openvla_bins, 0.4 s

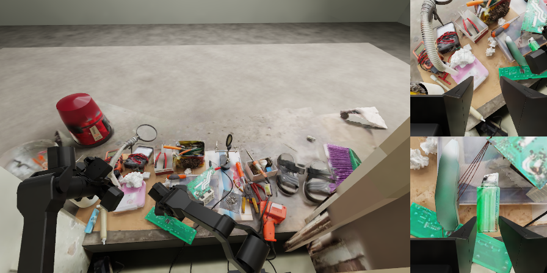R -97 306 776, 2 38 93, 100 4 -3, 25. L -317 163 618, 19 20 96, 85 47 -26, 33. Camera 858, 0 -70 -72

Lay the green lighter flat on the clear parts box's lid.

129 131 139 122 129 128 60 128 128 128 128 128 128 100
